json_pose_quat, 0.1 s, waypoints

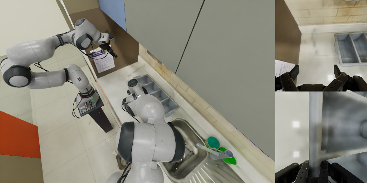R 383 60 114, 25 1 -97, 97 4 25, 22. L 351 466 393, 50 0 -86, -3 -100 -2, 89. Camera 84 -341 1009, 30 48 -82, 85 -53 0
{"right": {"position": [0.383, 0.060, 0.114], "rotation": [0.087, 0.686, 0.716, 0.089], "gripper": 0.022}, "left": {"position": [0.351, 0.466, 0.393], "rotation": [0.005, -0.965, 0.017, -0.261], "gripper": 0.089}}

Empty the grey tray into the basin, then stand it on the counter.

{"right": {"position": [0.394, 0.090, 0.063], "rotation": [0.127, 0.686, 0.703, 0.139], "gripper": 0.000}}
